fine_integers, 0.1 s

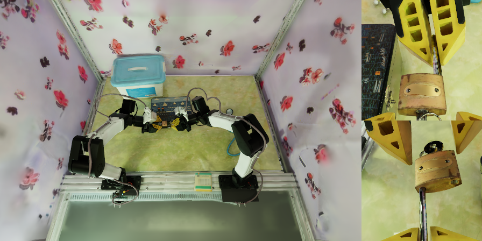R 269 33 136, -17 93 -34, 97 10 -21, 4. L 272 104 152, 8 -90 -42, -100 -8 -4, 35. Camera -165 -3 950, 50 -1 -87, -1 -100 0
26866,3330,13643,-14454,-13798,-7723,352,27197,10443,15246,15831,-15004,10459,3512

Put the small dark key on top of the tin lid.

26837,3349,13646,-14469,-13799,-7733,0,27206,10410,15210,15828,-14978,10414,2524
